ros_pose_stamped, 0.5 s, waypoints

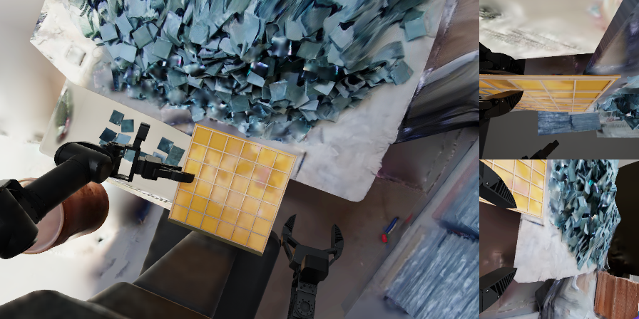R 260 -245 121, 81 9 -58, 13 -99 3, 94. L 223 128 -20, 9 -91 -40, -12 -41 90, 27. Camera 342 -91 938, -2 9 -100, 35 -93 -9
right_pose: {position: {x: 0.2601, y: -0.2454, z: 0.1206}, orientation: {x: -0.887, y: -0.064, z: -0.456, w: 0.017}}
right_gripper: {position: 0.0944}
left_pose: {position: {x: 0.2231, y: 0.1281, z: -0.0199}, orientation: {x: 0.838, y: -0.026, z: 0.070, w: 0.541}}
left_gripper: {position: 0.0272}

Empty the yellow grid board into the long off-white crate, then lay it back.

left_pose: {position: {x: 0.2248, y: 0.1248, z: -0.0234}, orientation: {x: 0.838, y: -0.023, z: 0.072, w: 0.540}}
left_gripper: {position: 0.0276}
